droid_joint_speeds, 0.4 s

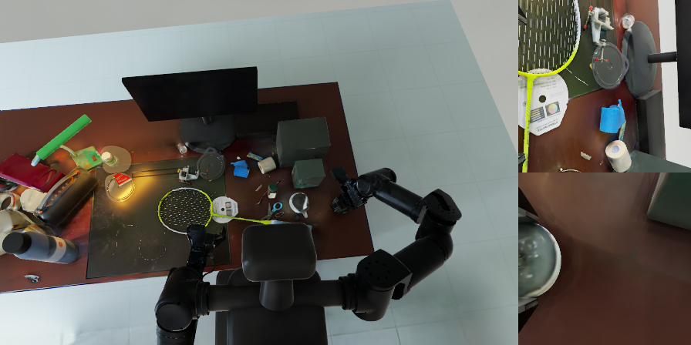R joints -54 -60 87 -92 -99 59 -27, 334 -328 30, 0 1 -100, 36 -93 0, 73. L joints 58 10 3 -144 7 30 -3, 254 221 131, 81 -13 -57, -15 -99 2, 107. Camera 28 37 1344, 33 -1 -94, -4 -100 0

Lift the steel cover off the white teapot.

[0.04, 0.07, 0.03, 0.10, 0.09, -0.06, 0.08, 0.38, 0.00, 0.00, 0.00, 0.00, 0.00, 0.00, 0.00, 0.00]
